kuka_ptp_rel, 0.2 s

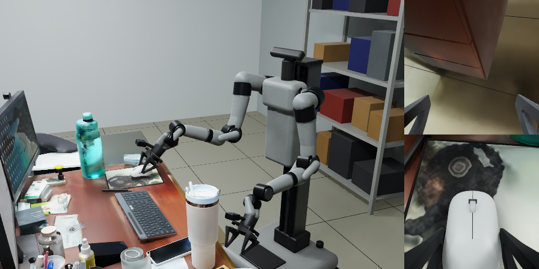R joints -11 -11 16 -99 -13 65 -3, 660 -278 41, 68 -18 -71, -26 -97 -1, 57. L joints 5 13 1 -96 0 41 0, 593 281 -103, 73 13 -67, 0 -98 -20, 89. Torso joints 520. Base. Camera 1493 1233 828, -58 -74 -34, -79 62 0

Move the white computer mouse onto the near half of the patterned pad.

R: PTP_REL {A1 2.06, A2 0.24, A3 -1.07, A4 -3.55, A5 0.00, A6 1.43, A7 -0.09}
R: GRIP(50.0)
